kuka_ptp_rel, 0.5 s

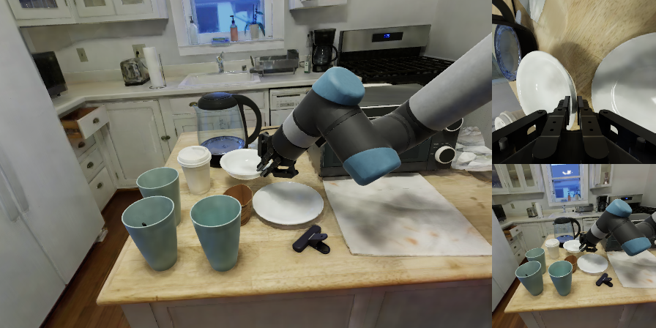R joints -186 -57 108 -179 -83 81, 724 90 85, 63 6 -78, -77 -7 -63, 9. Camera 302 466 409, 70 -53 -48, -63 -77 -6

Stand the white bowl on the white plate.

PTP_REL {A1 -3.57, A2 -9.64, A3 21.50, A4 -11.43, A5 2.21, A6 -2.83}
GRIP(0.0)
